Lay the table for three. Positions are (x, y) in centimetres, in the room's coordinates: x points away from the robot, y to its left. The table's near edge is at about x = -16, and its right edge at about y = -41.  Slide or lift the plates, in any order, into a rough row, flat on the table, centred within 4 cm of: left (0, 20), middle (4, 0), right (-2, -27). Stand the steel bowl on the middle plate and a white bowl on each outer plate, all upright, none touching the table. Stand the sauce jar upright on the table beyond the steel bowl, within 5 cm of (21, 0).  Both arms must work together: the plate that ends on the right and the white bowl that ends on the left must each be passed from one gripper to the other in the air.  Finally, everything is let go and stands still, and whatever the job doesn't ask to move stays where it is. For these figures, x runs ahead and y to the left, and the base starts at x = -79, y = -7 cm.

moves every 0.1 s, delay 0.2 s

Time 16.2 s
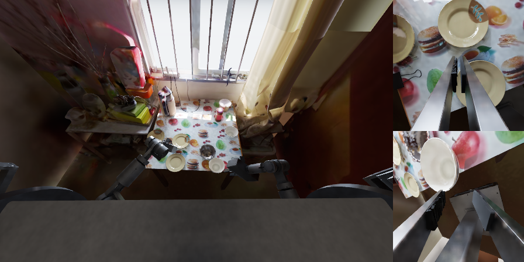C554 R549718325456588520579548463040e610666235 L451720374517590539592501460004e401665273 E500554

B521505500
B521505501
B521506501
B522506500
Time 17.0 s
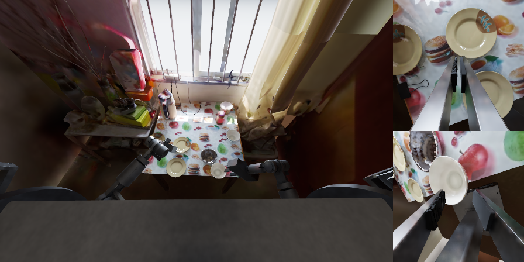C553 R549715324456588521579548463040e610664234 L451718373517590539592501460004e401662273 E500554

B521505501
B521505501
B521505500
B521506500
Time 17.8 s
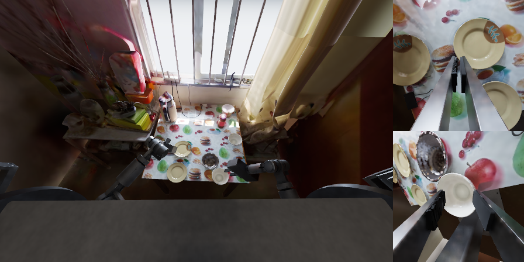C554 R551718326456588521579548462040e611666235 L452720374517590539592501460004e403665274 E500554

B522506501
B522505500
B521505501
B521505501
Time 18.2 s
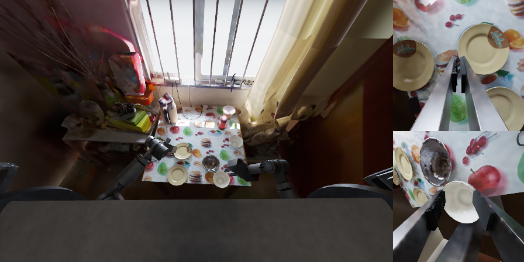C554 R548718324456588521579548463040e609666233 L449720373517590539592501460004e400664272 E500554

B521506500
B521506500
B521506501
B521506501
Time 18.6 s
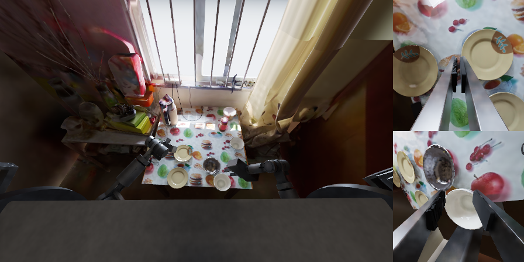C554 R553719325456588520579548463040e614667234 L454721373517590539592501460004e405666273 E500554

B517505501
B512504500
B507503500
hold
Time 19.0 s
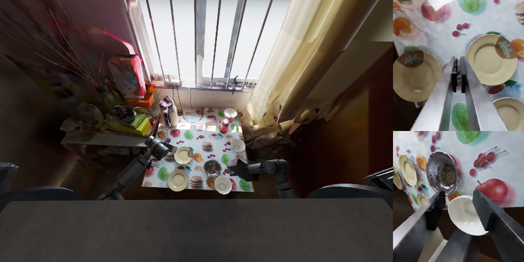C554 R548713326456588521579548462040e608661235 L450716375517590539591501460004e400660274 E500554

hold
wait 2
L503512502e499500502
L508541506e500499505
L509561505e501498507
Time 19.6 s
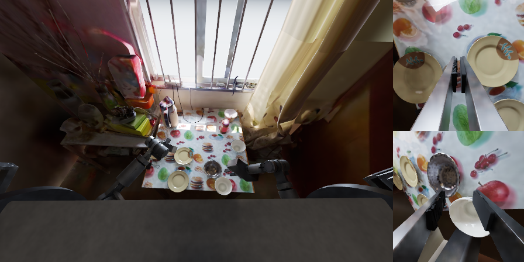C554 R548713325456588521579548462040e609661234 L451718374517590539591500459004e400660274 E500554

L505551501e501498506
L501522499e500499503
L500503500
hold
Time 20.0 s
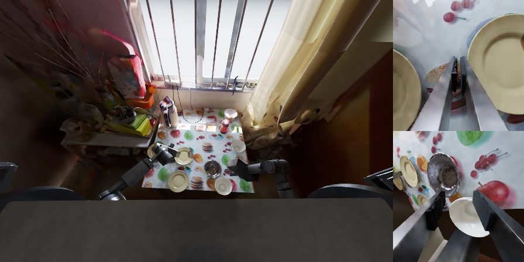C554 R548713325456588521579548462040e609661234 L453737375517591539591500459004e400659276 E500554

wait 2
L505500498
L511500495
L513499494
L513499494
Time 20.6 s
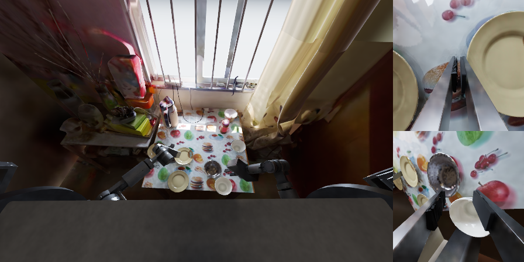C554 R548713325456588521579548462040e609661234 L455737375517591539591501460004e401659276 E500554

L510500496e497499504
L510500496e496500505
L510500496
L512500494
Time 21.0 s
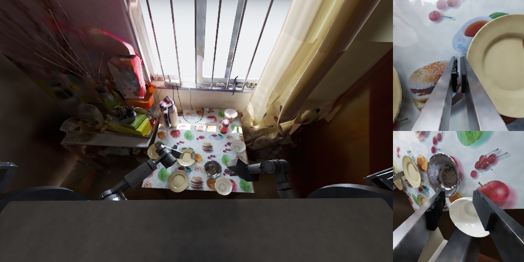C554 R548713325456588521579548462040e609661234 L460737373517590539591500460004e403659276 E500554

L513499494
L510499496
L510500496e498499504
L512500494e498499505
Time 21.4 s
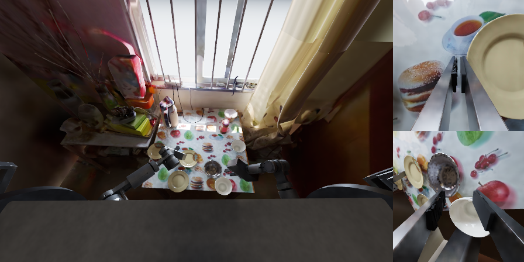C554 R548713325456588521579548462040e609661234 L465737371517591539591501460004e404658276 E500554

L511500495
L512500495
L513499494
L514499494
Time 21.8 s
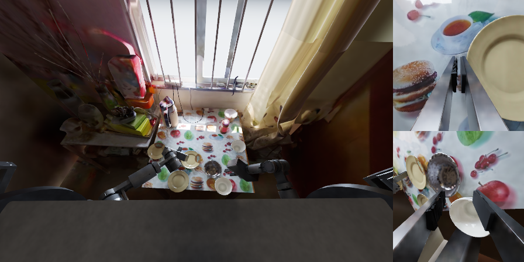C554 R548713325456588521579548462040e609661234 L470737368517591539591501460004e405657277 E500554

L514500494e501498505
L512500495e499498507
L504500499
L500499500
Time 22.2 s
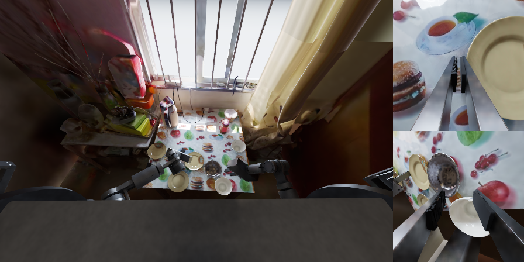C554 R548713325456588521579548462040e609661234 L475737366517590539591500460004e407656278 E500554

L499489500
L499480500
L500470500e492501505
L500462500e492501507
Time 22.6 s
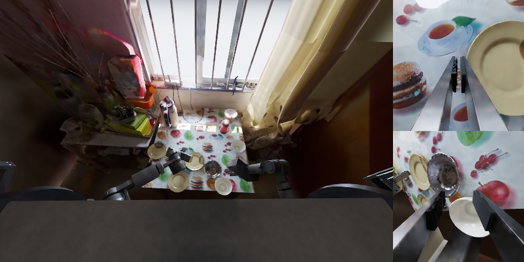C554 R548713325456588521579548462040e609661234 L475732366517590539591501460004e406656279 E500554

L500477501
L501494501
hold
hold
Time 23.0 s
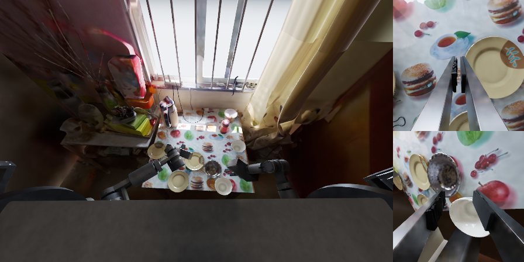C554 R548713325456588521579548462040e608661235 L475723366517590539592500460004e405657280 E500554

R497506503e498500502
R489522511e494501508
R481539517e490502515
R477546517e488502517
R479542513e489501516
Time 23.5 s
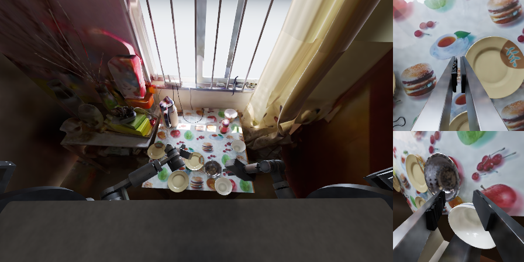C554 R544723329457588521579548462040e606662238 L475723366517590539591500460004e405657280 E500554

R486528507e493501511
R494510502e497500504
R498501501
hold
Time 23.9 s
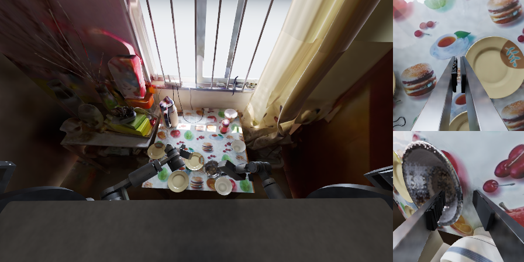C554 R538735333456588521579548462040e603662242 L475723366517590539591500460004e405657280 E500554

hold
hold
hold
R500500500500500500460
R500500500500500500460
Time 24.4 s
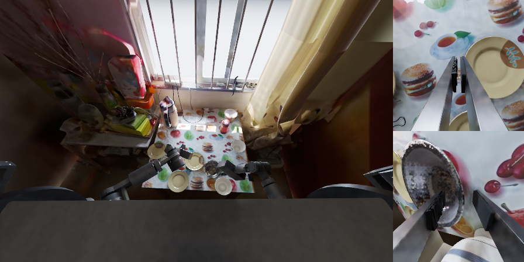C554 R538735333456588521579548462040e603662243 L475723366517590539591500460004e405657280 E500554

R500500500500500500484
R500500500500500500493
R500500500500500500493
R500499500500500500493
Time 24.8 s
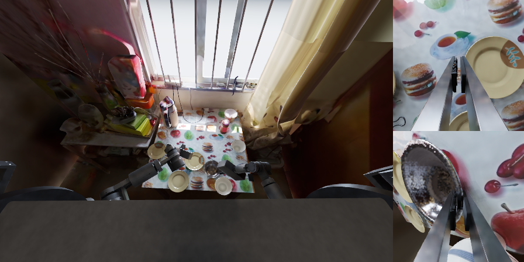C554 R538735333456588521579548462008e603662243 L475723366517590539591500460004e405657280 E500554

R500494500
R500490500
R500478500
R500468500
R489465505
R478465510
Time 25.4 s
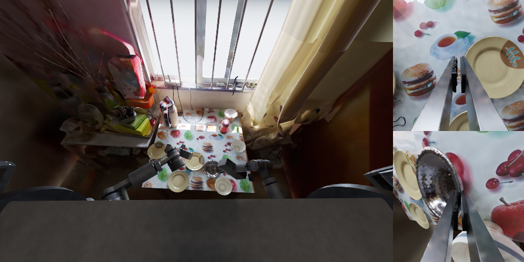C554 R538726333456588520579548463001e601662243 L475723366517590539591500460004e405657280 E500554

R484479508
R496494503
hold
hold
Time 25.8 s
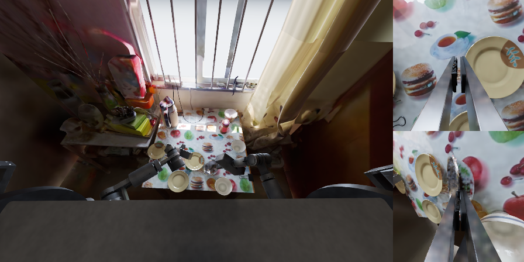C554 R532717336456588521579548463002e597661245 L475723366517590539591500460004e404657280 E500554

L501503487500504500500e495503491
L504509452500512501500e485510469
L507514410500521502500e473515443
L508511381500527502500e465513426
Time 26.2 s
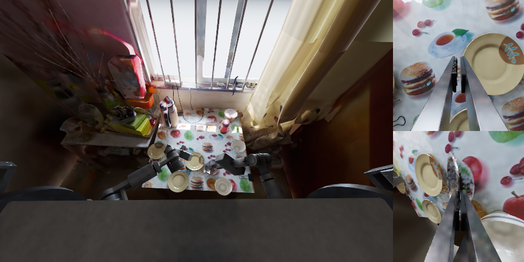C554 R533717336456588521579548463002e597661245 L477724357520590538588501452004e401659272 E500554

L507502372499527500500e463506422
L505493385498523498500e467499432
L502492425498514498500e478497456
L500497470499505499500e492498483
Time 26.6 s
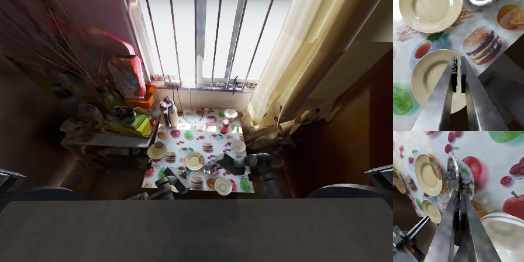C554 R533717336456588521579548463002e597661245 L480724308533590528563501422004e389662248 E500554

L500499494
hold
hold
hold
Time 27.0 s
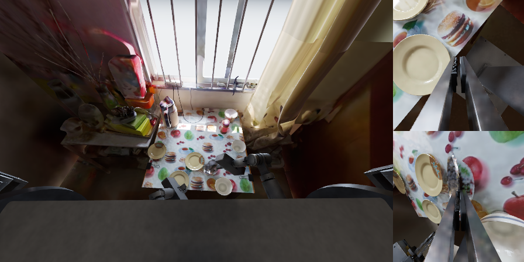C554 R533717336456588521579548462002e596661246 L480724300535590526560500420004e385662240 E500554

R491503504500502500499e494499504
R471510515499507500499e482497514
R442519528499512500499e465493529
R408527544499517500498e445487546
R424506528501508500500e457486536
R459501515501505500500e477491520
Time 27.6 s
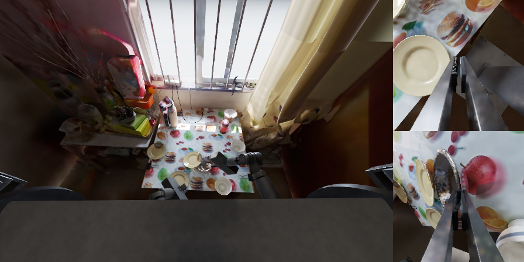C554 R514723344460588525574548452005e589660252 L480724300534590526560500420004e385662239 E500554

R483499506e491496508
R497499501
hold
hold
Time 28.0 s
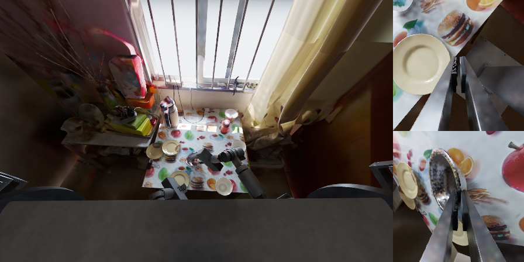C554 R504723348461588528571548449005e580657259 L480724300535590526560500420004e385662239 E500554

hold
R501504499
R504508497
R505510496
